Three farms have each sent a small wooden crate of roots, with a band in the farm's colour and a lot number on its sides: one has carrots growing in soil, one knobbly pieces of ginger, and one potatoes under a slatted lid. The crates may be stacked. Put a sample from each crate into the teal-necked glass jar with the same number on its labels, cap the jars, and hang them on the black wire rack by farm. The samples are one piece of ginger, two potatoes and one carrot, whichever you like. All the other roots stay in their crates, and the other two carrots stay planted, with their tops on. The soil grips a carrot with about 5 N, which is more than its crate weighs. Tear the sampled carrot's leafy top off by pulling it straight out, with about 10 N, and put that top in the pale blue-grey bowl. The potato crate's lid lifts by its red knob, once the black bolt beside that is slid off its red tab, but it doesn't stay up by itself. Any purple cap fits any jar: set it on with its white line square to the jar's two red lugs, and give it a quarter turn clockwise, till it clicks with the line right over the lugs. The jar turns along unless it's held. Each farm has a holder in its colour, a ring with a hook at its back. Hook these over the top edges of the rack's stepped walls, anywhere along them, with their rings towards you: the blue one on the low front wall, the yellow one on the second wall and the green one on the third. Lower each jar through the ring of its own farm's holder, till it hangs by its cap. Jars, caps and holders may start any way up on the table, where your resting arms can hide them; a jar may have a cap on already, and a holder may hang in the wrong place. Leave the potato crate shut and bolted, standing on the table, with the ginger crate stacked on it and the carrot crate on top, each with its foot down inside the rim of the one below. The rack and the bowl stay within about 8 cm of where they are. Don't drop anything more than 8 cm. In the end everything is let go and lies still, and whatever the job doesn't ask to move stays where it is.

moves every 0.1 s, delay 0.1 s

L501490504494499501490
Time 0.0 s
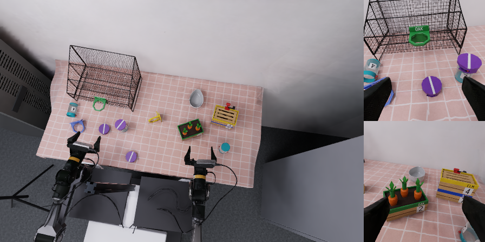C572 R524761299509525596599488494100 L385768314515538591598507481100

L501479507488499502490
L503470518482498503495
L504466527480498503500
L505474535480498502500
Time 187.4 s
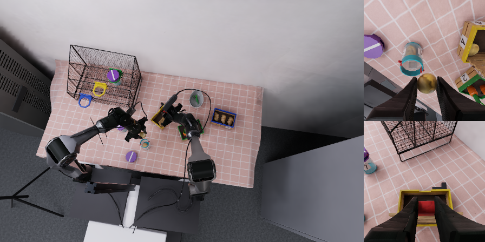C572 R477767347445569547564498577022 L452768316525596485563496577026

L495494492
L496494494
L496494494
L496494494501499500500
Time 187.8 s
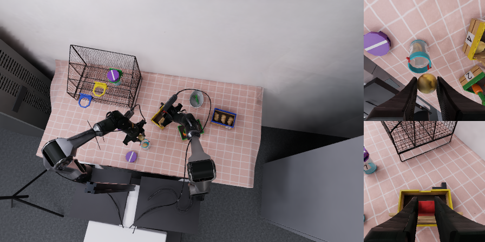C572 R477767347445569547564498577022 L451768313525596485563495577026

L495494493
L496495495
L497496497
L498496500
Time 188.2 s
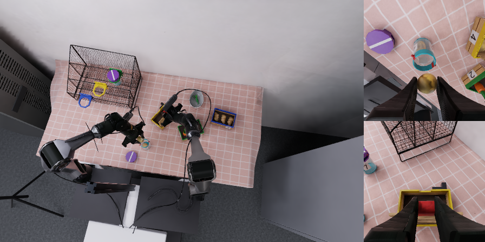C572 R477767347445569547564498577022 L450767311525596485563496577026

L498496501
L498496501
L498496501
L499497501
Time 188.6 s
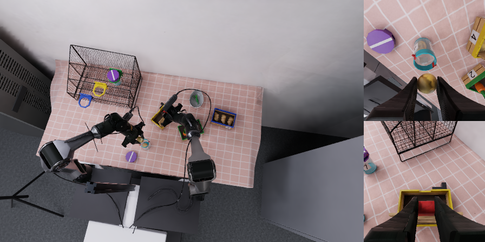C572 R477767347445569547564498577022 L450767311525596485563495578026

L499498501
hold
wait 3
L505510498
L509518496
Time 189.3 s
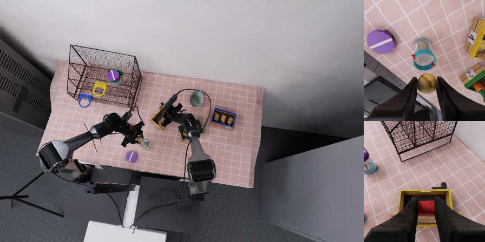C572 R477767347445569547564498577022 L450766311526596486563494578026

L510519496
L509521497
L507521498
L506520498
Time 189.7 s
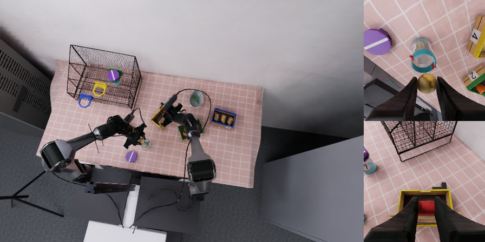C572 R477767347445569547564498577022 L452771310526596487563493577026

L505518498
L505514498
L504513498
L503514498
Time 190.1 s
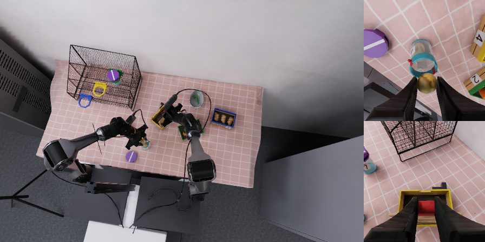C572 R477767347445569547564498577022 L453775310526596487563493578026

L502515499
L502515499
L502511499
L502508499
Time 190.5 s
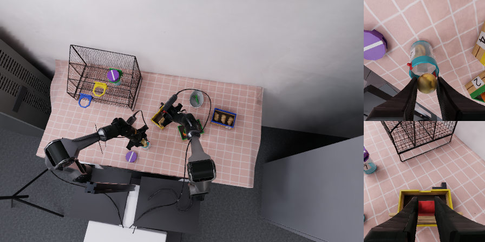C572 R477767347445569547564498577022 L453778310526596487562494578026

L501506499
L501506499
L501506499
L501505499
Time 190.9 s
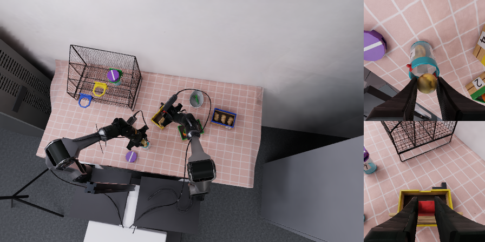C572 R477767347445569547564498577022 L453778309526596487562494578026

L501503499
hold
hold
hold
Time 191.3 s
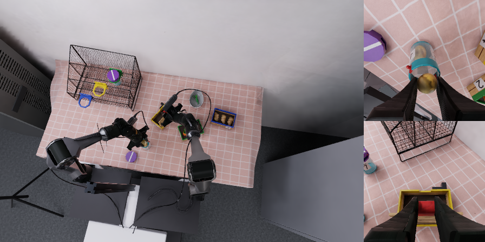C572 R477767347445569547564498577022 L454779309526596486562495578026

L500500500500501500526
L500500500500501500526
L500500500500501500515
hold
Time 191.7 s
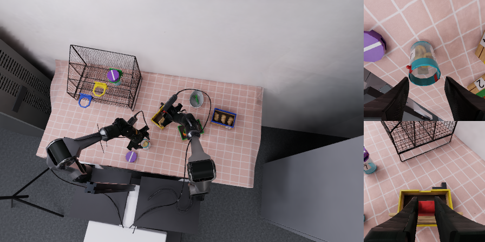C572 R477767347445569547564498577022 L454779309525596486563494577050

hold
hold
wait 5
R493503506498500498490 L497485502500499500534
R485506512496500495490 L495470503500499500534
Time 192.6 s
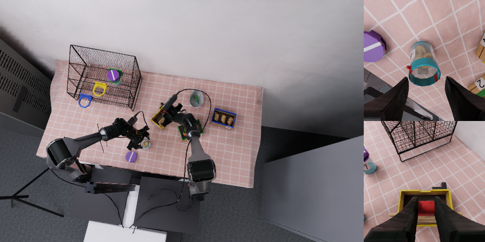C572 R477767347445569547564499577022 L454779309525596486563495577064

R484506514495500494490 L495465504500499500519
R479513517493501492490 L495469504503505499500
R476520520491501489490 L495478502506511499500
R478519518491501490490 L496485501507512499500
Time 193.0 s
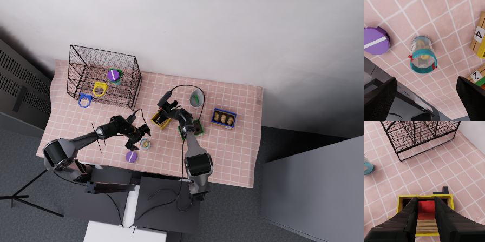C572 R471771353451577541563498578021 L453771309525596485566494575084

R480525516490501489490 L496488501509515498500
R481530514489501488490 L495489501510518498500
R486524510492501491490 L496491500508515498500
R489525507492501491490 L494494498508516499500
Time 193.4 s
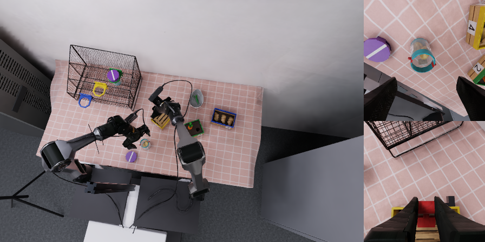C572 R464779358462586533563498577022 L452769309524596489578488562084

R490527505492500491490 L492496496509518499500
R492528504491501491490 L489497495511522499500
R495527503492500491490 L488498495512523498500
R497520501494500493490 L488499495512523498500
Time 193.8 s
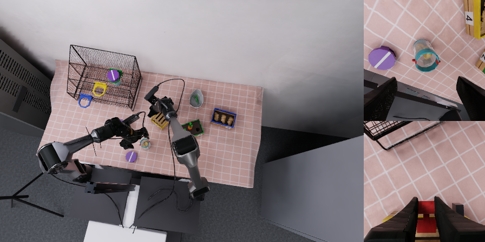C572 R462789360472593525563499577022 L448769306522597491590483540084

R498516500495500495490 L488499495512523497500
R499509499497500497490 L488500495512523498500
R499504499 L488501494512523497500
L487502494513523497500
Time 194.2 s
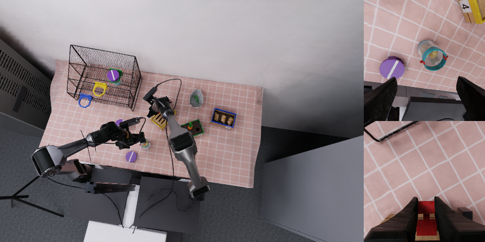C572 R462792360474594522563499577022 L445770304522597495596479518084

L487503494513523497500
L487504494513523497500
L487505494512523497500
L487505493512523497500
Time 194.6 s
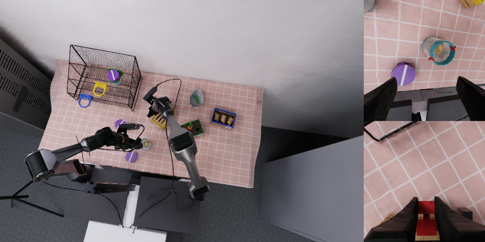C572 R462792360475594522563499577022 L440772300524597500597476491084

L487505493512524497500
L488506493512524497500
L488507493512523497500
L489507493512523497500
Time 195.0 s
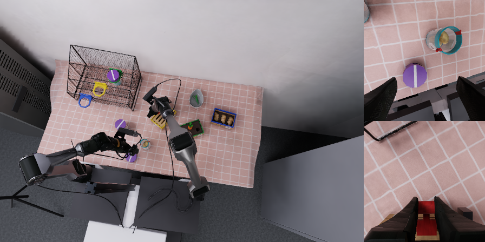C572 R462792360475594522563499578022 L434775296525597503591477464084

L490507493512523497500
L490507493512523497500
L491507493512523496500
L492507494512523496500
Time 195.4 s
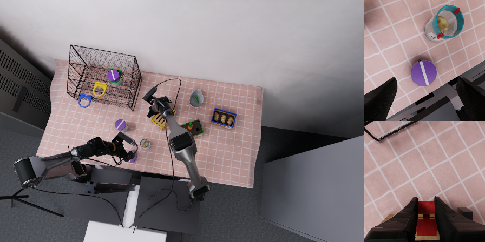C572 R462792360475594522563499578022 L430779293528596507578482440084

L493507494511523496500
L495507495511522496500
L495506496511522496500
L498503498508515496500
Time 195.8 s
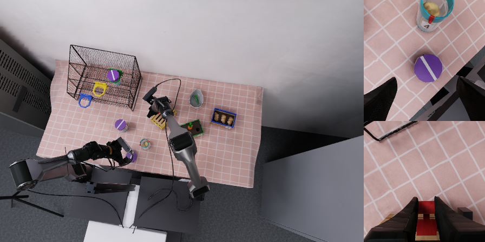C572 R462792360475594522563499578022 L426783290532594509557488419084

L499503499508515497500
L499503500508514497500
L499502501508512497500
L500503501508514497500
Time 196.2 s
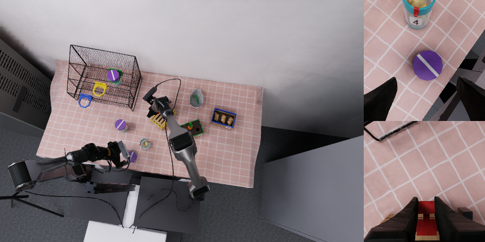C572 R462792360475594522563499578022 L425785289535593509544492411084

L501504501509516497500
L501503501507513497500
L501503502507512497500
L502503502507512497500
